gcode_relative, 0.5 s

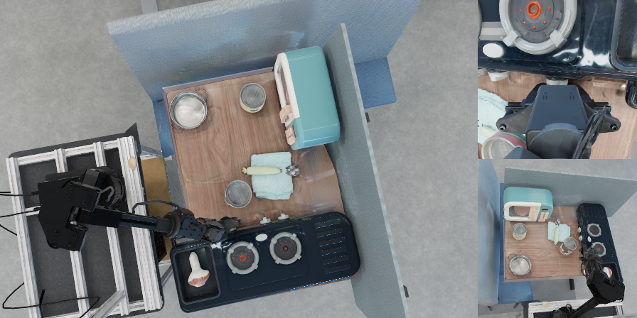R 299 -132 33, 35 -10 -93, -94 -8 -34, 26. Camera 344 -18 964, 1 5 -100, 99 -16 0

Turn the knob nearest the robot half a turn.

G91 G1 X-1.5 Y1.7 Z-2.3 A0.9 B0.4 C-0.8 S40.7
